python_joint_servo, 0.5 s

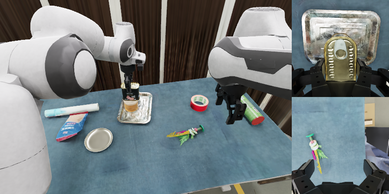R joints 0 -40 -1 -153 -1 113 44, 330 -256 298, -2 -1 -100, -100 -2 2, 85. L joints -4 30 -12 -94 8 123 33, 663 89 172, 1 1 -100, -99 11 -1, 50. Camera -53 23 740, 74 -2 -67, -5 -100 -3
right.servo_j([-0.001, -0.690, -0.011, -2.672, -0.018, 1.964, 0.766])
right.gripper.move(0.085)
left.servo_j([-0.072, 0.523, -0.206, -1.639, 0.139, 2.154, 0.568])
left.gripper.move(0.050)

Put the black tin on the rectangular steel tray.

left.servo_j([-0.119, 0.731, -0.219, -1.294, 0.160, 2.003, 0.664])
left.gripper.move(0.010)
